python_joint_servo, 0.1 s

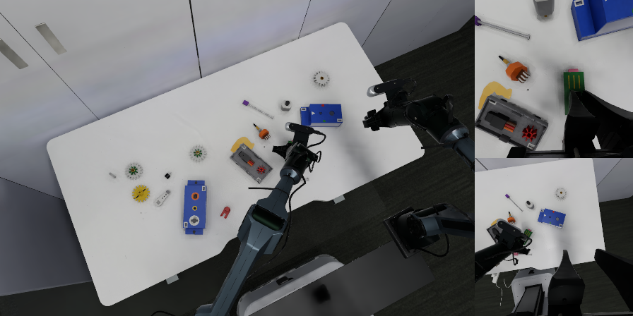R joints -8 80 -48 0 42 0, 301 -344 279, 31 -5 -95, -11 -99 2, 51. L joints -55 161 -127 11 42 -23, 354 -152 40, 26 -21 -94, -62 -79 0, 15. Camera 132 192 1229, 23 -13 -96, -43 -90 2
right.servo_j([-0.139, 1.397, -0.844, -0.007, 0.735, -0.003])
right.gripper.move(0.051)
left.servo_j([-0.953, 2.805, -2.213, 0.200, 0.727, -0.398])
left.gripper.move(0.015)

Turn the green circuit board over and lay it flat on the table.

right.gripper.move(0.052)
left.servo_j([-0.962, 2.805, -2.208, 0.212, 0.704, -0.392])
left.gripper.move(0.000)
